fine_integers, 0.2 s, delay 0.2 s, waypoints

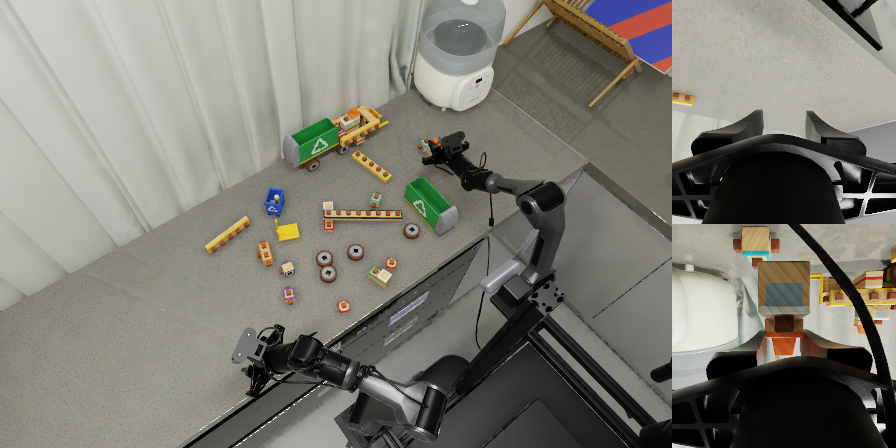R 516 -378 128, 95 -15 -27, 16 99 2, 30. L 225 469 205, 55 38 -74, -58 82 0, 42. Camera -135 486 1302, 43 -30 -85, -58 -81 0
51644,-37824,12802,1593,18432,-964,3026,22535,46921,20509,-7363,23158,2797,4171

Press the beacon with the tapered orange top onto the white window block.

48895,-31220,18860,1182,17188,-177,0,22531,46882,20517,-7327,23080,2814,4199
